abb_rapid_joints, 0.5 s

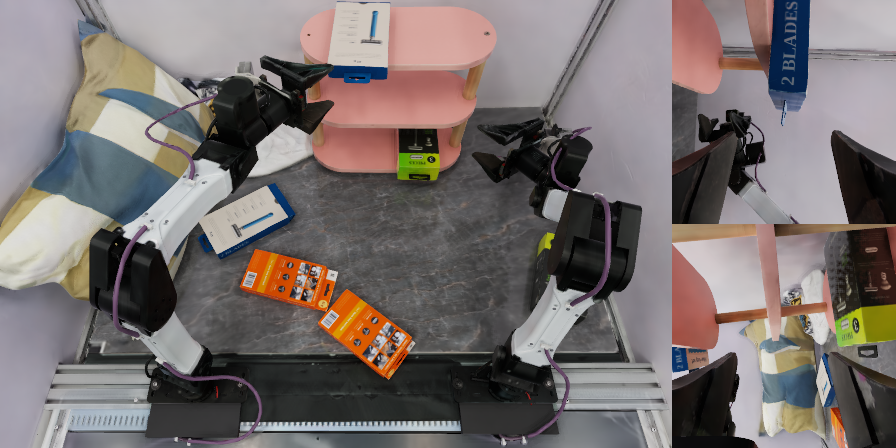R joints -18 108 58 37 -50 81, 480 -302 186, 84 53 -13, -12 -5 -99, 77. L joints -22 96 82 11 15 -89, 458 39 373, 80 -60 -5, 4 -2 100, 78. Camera -175 -3 944, 51 3 -86, 0 -100 -3
T_ROB_R: MoveAbsJ [-18.3,108.3,57.9,37.3,-49.7,80.5], vmax, fine, tool0;
T_ROB_R: g_MoveTo 77.0;
T_ROB_L: MoveAbsJ [-21.5,96.0,81.8,11.0,15.3,-89.2], vmax, fine, tool0;
T_ROB_L: g_MoveTo 77.6;

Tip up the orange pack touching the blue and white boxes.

T_ROB_R: MoveAbsJ [-14.0,102.8,51.1,36.1,-48.5,67.1], vmax, fine, tool0;
T_ROB_R: g_MoveTo 77.2;
T_ROB_L: MoveAbsJ [-15.2,87.7,74.9,1.6,26.2,-67.9], vmax, fine, tool0;
T_ROB_L: g_MoveTo 77.4;
